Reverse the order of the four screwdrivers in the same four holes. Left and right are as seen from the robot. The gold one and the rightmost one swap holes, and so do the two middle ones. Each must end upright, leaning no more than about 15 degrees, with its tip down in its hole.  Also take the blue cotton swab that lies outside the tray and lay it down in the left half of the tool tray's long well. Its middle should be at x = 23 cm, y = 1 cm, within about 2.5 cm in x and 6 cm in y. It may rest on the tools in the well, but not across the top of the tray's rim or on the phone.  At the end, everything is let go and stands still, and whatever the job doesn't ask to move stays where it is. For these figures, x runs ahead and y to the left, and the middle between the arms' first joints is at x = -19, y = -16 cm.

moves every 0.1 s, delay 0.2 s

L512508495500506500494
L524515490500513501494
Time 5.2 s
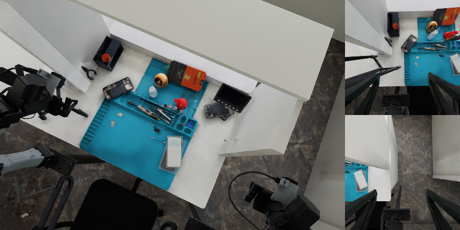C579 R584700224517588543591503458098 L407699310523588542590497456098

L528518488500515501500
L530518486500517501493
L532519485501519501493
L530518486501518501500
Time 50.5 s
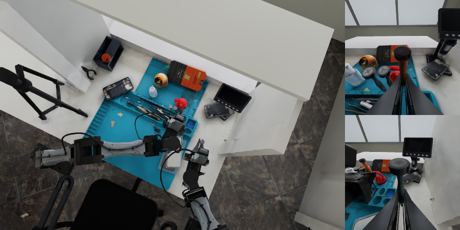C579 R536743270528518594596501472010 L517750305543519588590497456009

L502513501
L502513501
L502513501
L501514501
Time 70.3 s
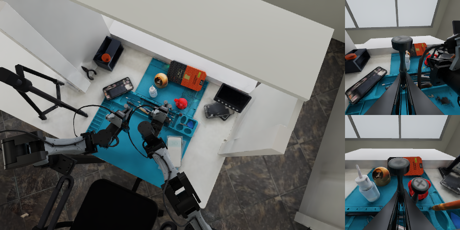C579 R500757314540520589591499459010 L460742307556518581582498444010

R501512497497500499491
R501512497497500499491
R501512497497500499491
R501512497497500499491
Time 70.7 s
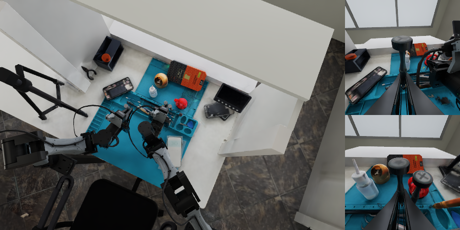C579 R500759314540521589591497459010 L460742307556518581582498444010

R501514497497500498491
R501516496497501498491
R501515496497501498491
R501515496497501498491
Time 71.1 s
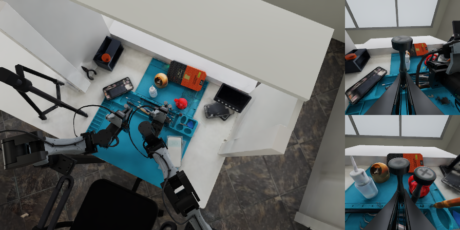C579 R500761314540522589592497460010 L460742307556518581582498444010

R502516495496501498491
R502517495496501498491
R502520495496501497491
R502523494495501497491
R502523494495500497491
R502526494494500497491
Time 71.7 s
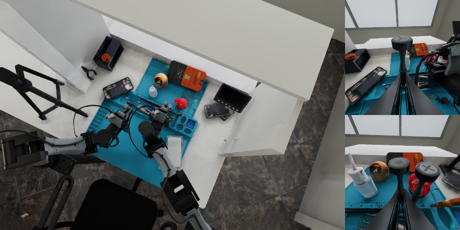C579 R500762314541521589591497459010 L460742307556518581582498444010

R502529493494500497491
R502530493494500496491
R500500500500500500491
hold
hold
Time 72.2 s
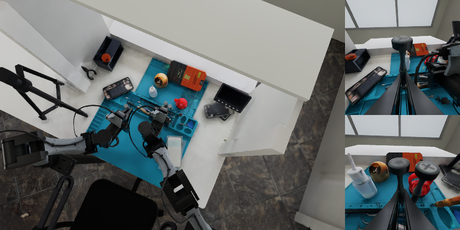C579 R500762314541521589591497459010 L460742307556518581582498444010

hold
R499499500500500500514
R499497501500500500510
R493489491501499501507
R487481480
R485481471
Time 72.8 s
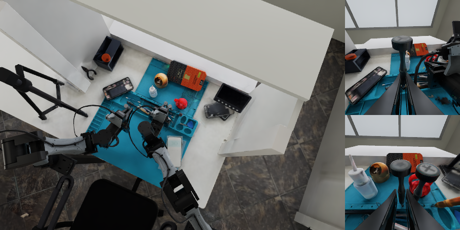C579 R500761314541520589591497459019 L460742307556518581582498444010

R484476466502500502500
R492470463506501504500
R503472464508502505500
R512475467508503505500
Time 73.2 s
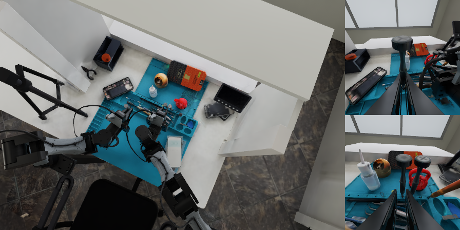C579 R496760307538522590592496461019 L460742307556518581582498444010

R509480476505503503500
R507489487503503502500
R505493494503502501500
R506497496502502501500
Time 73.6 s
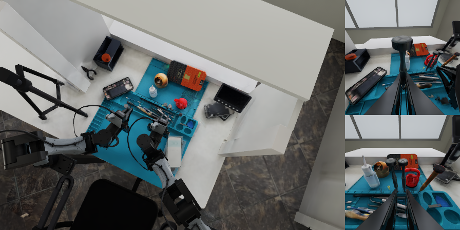C579 R499757302539519590592500460019 L460742307556518581582498444010

R507502496
R506506496
R507508498
R508512499498502498500
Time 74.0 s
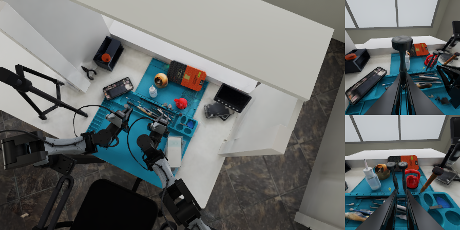C579 R499756302539516591592503460019 L460742307556518581582498444010

R508515499497501498500
R505513499498501498500
R503507498
R501504498
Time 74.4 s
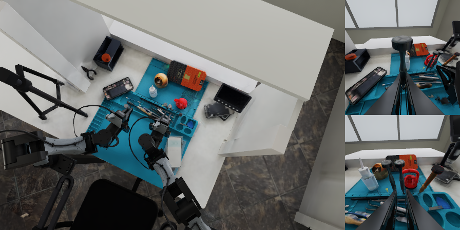C579 R501758303540517590591502459019 L460742307556518581582498444010

R501503498
R501502498
R501502498
R501503497
R501503498
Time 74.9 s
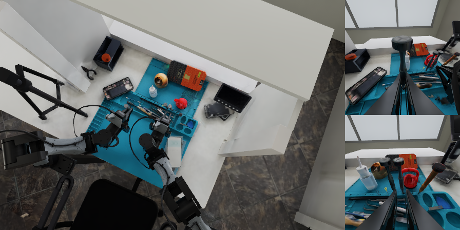C579 R501759303540517590591502459019 L460742307556518581582498444010

R501503498
R501504497
R501503498
R501503498
R501503498
R501503498
R501502498
R501501498
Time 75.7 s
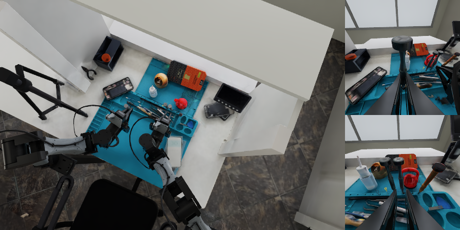C579 R501759303540517590591501459019 L460742307556518581582498444010

hold
hold
hold
hold
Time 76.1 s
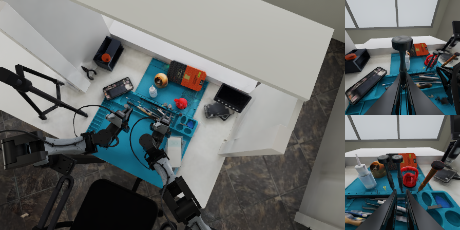C579 R502760302541518590591500459019 L460742307556518581582498444010

R502501507
R505503512
R506504516
R504499518
R501493518502498502500
R498490518503497502500
R498492518502497502500
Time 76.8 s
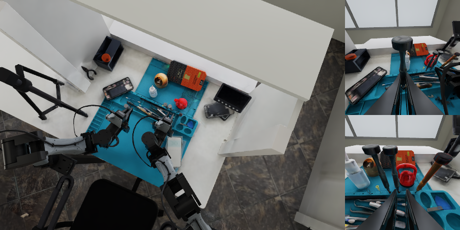C579 R505764304543519588590498457019 L460742307556518581582498444010

R499494517502498502500
R499494517502498502500
R498494516501498501500
R497494513501497501500
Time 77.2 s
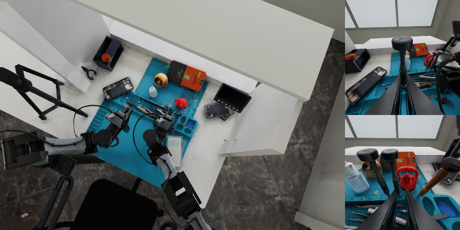C579 R506763307543518589590499457019 L460742307556518581582498444010

R497494510501497501500
R497494509501498502500
R497494509502498502500
R497494509502498502500
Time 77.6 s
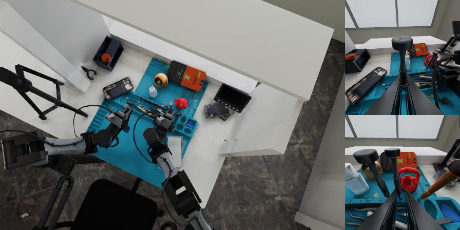C579 R506763308542518589590498457019 L460742307556518581582498444010

R498495507
R498496504
R498498502
R498499501
